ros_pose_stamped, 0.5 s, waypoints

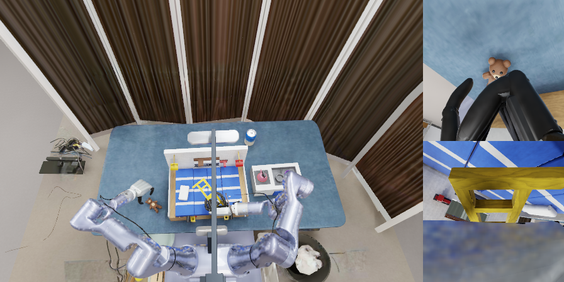R 291 -3 195, 84 33 -43, -49 80 -35, 51, tips -21 87 131, -33 128 146, -31 77 88, -46 80 76, -61 81 63. L 334 354 58, -39 -25 -89, 80 -56 -20, 57, tips 23 85 125, 42 133 141, 32 81 73, 48 82 65, 64 82 55. Camera -92 9 1389, 51 -2 -86, -3 -100 0
right_pose: {position: {x: 0.2914, y: -0.0032, z: 0.1952}, orientation: {x: -0.317, y: 0.784, z: -0.006, w: 0.534}}
right_gripper: {position: 0.0512}
right_thumb: {thumb_x: -0.0209, thumb_y: 0.0869, thumb_z: 0.1308}
right_index: {index_x: -0.0330, index_y: 0.1283, index_z: 0.1465}
right_middle: {middle_x: -0.0309, middle_y: 0.0774, middle_z: 0.0881}
right_ring: {ring_x: -0.0462, ring_y: 0.0796, ring_z: 0.0756}
right_little: {little_x: -0.0612, little_y: 0.0812, little_z: 0.0634}
left_pose: {position: {x: 0.3340, y: 0.3544, z: 0.0583}, orientation: {x: 0.852, y: 0.466, z: -0.238, w: 0.014}}
left_gripper: {position: 0.0568}
left_thumb: {thumb_x: 0.0228, thumb_y: 0.0849, thumb_z: 0.1255}
left_index: {index_x: 0.0421, index_y: 0.1329, index_z: 0.1413}
left_middle: {middle_x: 0.0319, middle_y: 0.0813, middle_z: 0.0734}
left_ring: {ring_x: 0.0484, ring_y: 0.0820, ring_z: 0.0652}
left_little: {little_x: 0.0643, little_y: 0.0821, little_z: 0.0554}

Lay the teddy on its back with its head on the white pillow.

right_pose: {position: {x: 0.2397, y: -0.0069, z: 0.2045}, orientation: {x: -0.426, y: 0.608, z: -0.079, w: 0.665}}
right_gripper: {position: 0.0012}
right_thumb: {thumb_x: -0.0209, thumb_y: 0.0869, thumb_z: 0.1309}
right_index: {index_x: -0.0330, index_y: 0.1280, index_z: 0.1464}
right_middle: {middle_x: -0.0308, middle_y: 0.0775, middle_z: 0.0880}
right_little: {little_x: -0.0611, little_y: 0.0813, little_z: 0.0634}
left_gripper: {position: 0.0570}
left_middle: {middle_x: 0.0318, middle_y: 0.0814, middle_z: 0.0733}
